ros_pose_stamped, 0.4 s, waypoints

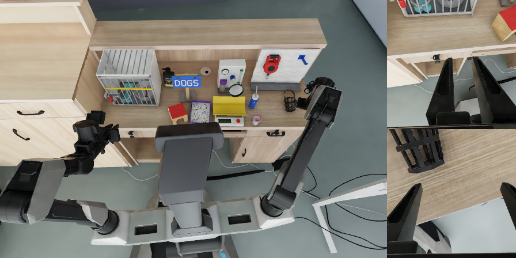R 421 -605 78, 30 -14 -94, -43 -90 0, 80. L 315 266 265, 82 -18 -55, -19 -98 4, 19. Camera -109 -16 997, 46 -3 -89, -10 -100 -2
right_pose: {position: {x: 0.4208, y: -0.6049, z: 0.0778}, orientation: {x: 0.961, y: -0.218, z: 0.166, w: 0.036}}
right_gripper: {position: 0.0800}
left_pose: {position: {x: 0.3152, y: 0.2658, z: 0.2646}, orientation: {x: 0.876, y: -0.073, z: 0.472, w: 0.064}}
left_gripper: {position: 0.0195}

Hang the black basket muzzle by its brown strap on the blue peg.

right_pose: {position: {x: 0.4614, y: -0.5780, z: 0.0993}, orientation: {x: 0.983, y: -0.092, z: 0.157, w: 0.014}}
right_gripper: {position: 0.0804}
left_pose: {position: {x: 0.3152, y: 0.2657, z: 0.2645}, orientation: {x: 0.876, y: -0.073, z: 0.472, w: 0.064}}
left_gripper: {position: 0.0199}
